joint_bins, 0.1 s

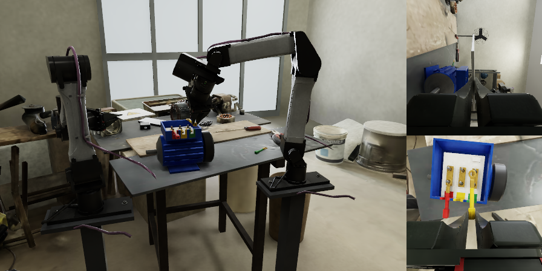R joints 70 87 77 -55 38 56, 194 -28 198, 69 9 -72, 9 -100 -3, 12. L joints 13 98 30 66 64 -90, 352 221 188, 64 -77 -1, 2 1 100, 4. Camera -779 217 484, 91 -26 -32, -27 -96 0

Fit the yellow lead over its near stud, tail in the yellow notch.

133 134 133 124 130 136 0 128 128 128 128 128 128 0
